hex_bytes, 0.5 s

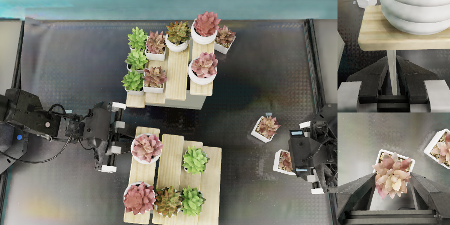R 314 707 101, -31 95 0, -6 -2 100, 41. L -42 690 136, 92 39 -9, -10 0 -99, 7. Camera 811, 2 96 29, 100 -2 0

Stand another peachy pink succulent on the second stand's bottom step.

8027F980A800800800FFF800800800800800800FFF
